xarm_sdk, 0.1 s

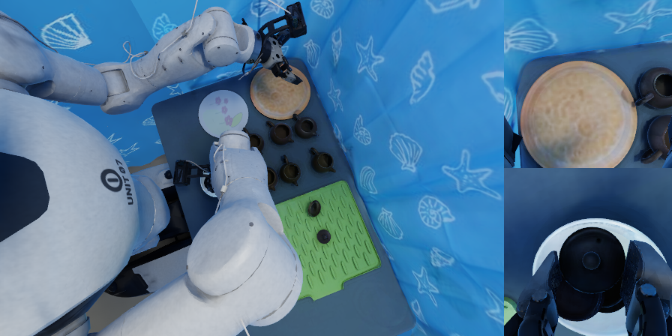R 212 30 54, -40 0 -92, 35 92 -15, 52. L 562 243 212, 81 -13 -57, -14 -99 2, 120. Camera 297 -106 821, 7 17 -98, 94 -35 1
right.set_servo_cartesian([211.9, 29.6, 53.5, -170.5, -21.8, 155.8])
right.set_gripper_position(368)
left.set_servo_cartesian([562.0, 243.3, 211.9, 178.4, -55.2, -7.0])
left.set_gripper_position(850)

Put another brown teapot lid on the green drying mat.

right.set_servo_cartesian([211.7, 29.6, 77.2, -170.5, -22.1, 155.6])
right.set_gripper_position(79)
